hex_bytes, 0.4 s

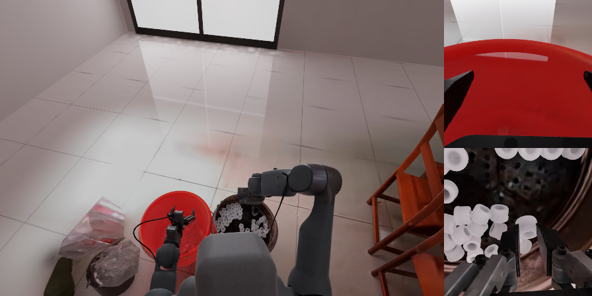R 159 1151 593, 4 100 8, 6 -8 100, 18. L -217 1144 624, 10 29 95, 99 2 -11, 101. Camera 1503, -1 74 68, 100 1 0

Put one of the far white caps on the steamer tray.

98096892F7E96594D3F33800800800800800800000
